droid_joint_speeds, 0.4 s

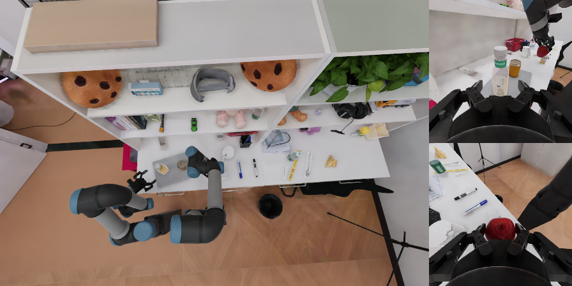R joints -188 -90 128 -104 -122 130, 310 -263 143, -42 -48 -77, -76 65 0, 72. L joints -176 -59 158 -241 -139 31, 346 191 159, 56 -72 -40, -79 -61 0, 85. Camera 123 -230 1553, 27 -4 -96, -14 -99 0

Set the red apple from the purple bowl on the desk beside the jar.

[0.15, 0.26, 0.05, -0.12, -0.05, 0.19, 0.62, 0.00, 0.00, 0.00, 0.00, 0.00, 0.00, 0.00]
